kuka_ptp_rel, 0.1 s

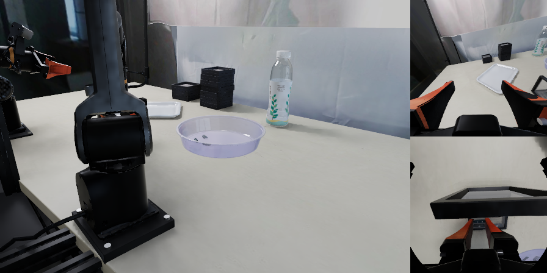R joints 65 114 -68 2 48 -29, 188 13 24, 0 2 -100, 100 -7 0, 28. L joints -2 0 -1 3 16 6, 170 294 177, 98 3 -21, -1 -98 -18, 100. Camera -194 -637 289, 69 63 -36, 67 -74 0

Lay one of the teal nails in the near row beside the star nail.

R: PTP_REL {A1 0.06, A2 0.05, A3 -0.13, A4 0.07, A5 0.27, A6 0.14}
R: GRIP(43.4)
L: GRIP(99.8)
